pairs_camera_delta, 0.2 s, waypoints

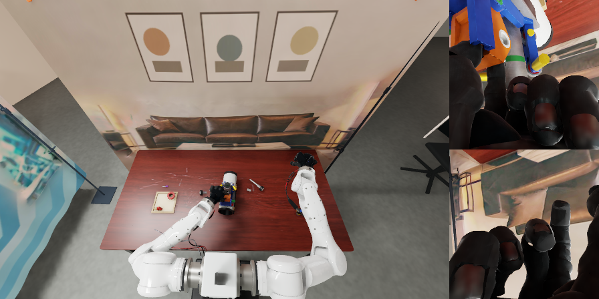R 395 66 1074, -45 7 89, -74 54 -41, 16, tips -49 -141 167, -22 -162 157, -30 -151 102, -14 -149 95, -2 -130 70. L 1 293 1165, 54 42 73, 12 -90 42, 14, tips -18 143 197, -6 156 185, -1 133 118, 2 131 100, 14 126 83. Camera 1282, -2 -63 -77

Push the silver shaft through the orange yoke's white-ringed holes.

R: position x=-9 y=+25 z=+31 rotation rx=-0.4 ry=-0.1 rz=+0.2 grip=+2 thumb thumb_x=+1 thumb_y=+0 thumb_z=+0 index index_x=+0 index_y=+0 index_z=+0 little little_x=+0 little_y=+0 little_z=+0 | L: position x=+0 y=+0 z=+0 rotation rx=-0.1 ry=-0.1 rz=+0.3 grip=-7 thumb thumb_x=+0 thumb_y=+0 thumb_z=+0 index index_x=+0 index_y=+1 index_z=+1 ring ring_x=+0 ring_y=+0 ring_z=+0 little little_x=+0 little_y=+0 little_z=+0
